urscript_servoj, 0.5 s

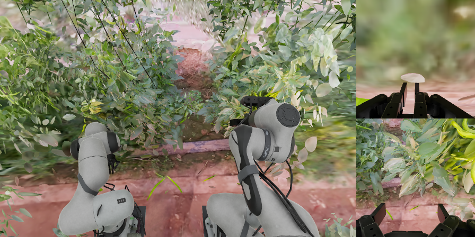R joints -5 -64 -8 -162 -1 125 -8, 344 -318 727, 45 2 -89, -3 -100 -4, 88. L joints 17 91 3 -69 9 118 7, 371 442 15, -68 -2 -74, 3 -100 0, 17. Camera -126 -11 1509, 54 -2 -84, -1 -100 2
servoj([-0.0818, -1.1084, -0.1344, -2.8258, -0.0216, 2.1793, -0.1433]) # right
rq_move(0) # right
servoj([0.2943, 1.5906, 0.0509, -1.2061, 0.1650, 2.0648, 0.1307]) # left
rq_move(207) # left

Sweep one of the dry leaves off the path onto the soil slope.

servoj([0.3156, 1.6179, 0.0262, -1.1554, 0.1622, 2.1064, 0.1522]) # left
